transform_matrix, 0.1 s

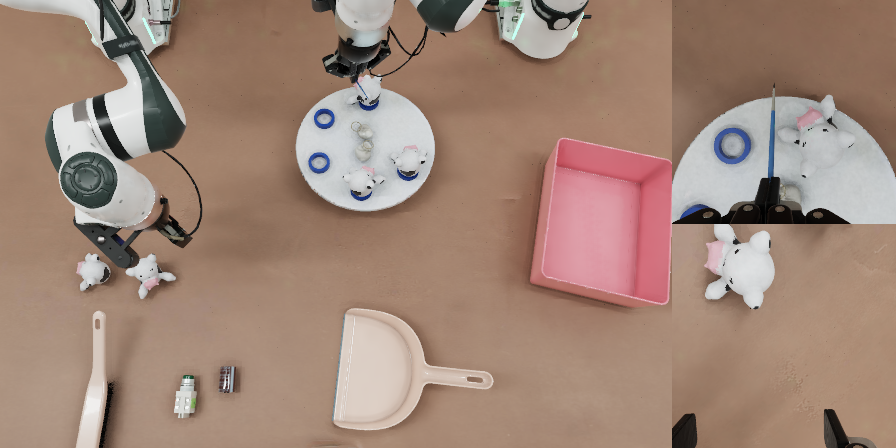R 543 -324 150, -19 -10 -98, -65 -74 20, 84. L 267 46 229, -16 -7 -98, -31 95 -2, 3. Camera 871 32 1047, -34 -2 -94, 0 100 -2
right matrix: 0.739 -0.646 -0.194 0.543 -0.669 -0.736 -0.098 -0.324 -0.080 0.202 -0.976 0.150; gripper: 0.084
left matrix: -0.936 -0.314 -0.160 0.267 -0.307 0.949 -0.069 0.046 0.173 -0.016 -0.985 0.229; gripper: 0.003

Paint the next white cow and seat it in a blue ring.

right matrix: 0.337 -0.910 -0.241 0.575 -0.936 -0.296 -0.190 -0.337 0.102 0.289 -0.952 0.135
left matrix: -0.954 0.204 -0.218 0.298 0.201 0.979 0.040 0.010 0.221 -0.006 -0.975 0.198; gripper: 0.000
